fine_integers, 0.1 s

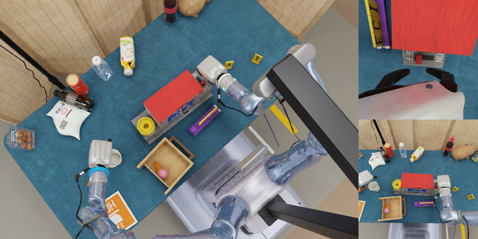R 454 -181 149, 0 0 -100, 100 4 0, 32, tips -2 74 130, 0 128 136, -11 89 83, -29 88 80, -49 93 78. L 477 340 130, 0 1 -100, 74 -67 -1, 95, tips 7 41 134, 7 151 142, 16 85 84, 33 86 78, 51 92 73. Camera 204 194 1292, 16 -15 -98, -66 -75 1
45353,-18137,14871,21729,22684,4,3152,-157,7443,13018,12,12800,13645,-1125,8927,8270,-2947,8844,7954,-4875,9341,7816,47708,33994,13015,-28643,-12744,-38,9472,692,4078,13418,708,15097,14243,1565,8516,8406,3295,8624,7765,5125,9247,7334

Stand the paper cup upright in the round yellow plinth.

45356,-18156,14864,21737,22657,1,2929,-155,7392,13030,11,12847,13657,-1125,8927,8270,-2947,8844,7956,-4875,9342,7816,47660,34855,13142,-28591,-13021,-93,10006,694,4108,13424,714,15063,14249,1565,8516,8406,3296,8624,7767,5124,9247,7332
